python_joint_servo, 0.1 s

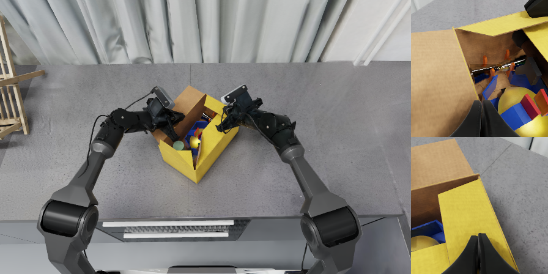R joints 16 105 -91 31 34 -39, 484 -77 143, 62 48 -63, 61 -79 -1, 0. L joints -12 108 -90 -54 45 73, 469 67 129, 46 -67 -59, -83 -55 -2, 0. Camera 6 -14 864, 47 0 -88, 0 -100 0
right.servo_j([0.286, 1.834, -1.589, 0.537, 0.592, -0.679])
right.gripper.move(0.000)
left.servo_j([-0.212, 1.889, -1.579, -0.941, 0.792, 1.278])
left.gripper.move(0.000)

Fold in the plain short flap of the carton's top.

right.servo_j([0.296, 1.788, -1.526, 0.572, 0.511, -0.741])
left.servo_j([-0.213, 1.897, -1.565, -0.926, 0.801, 1.275])
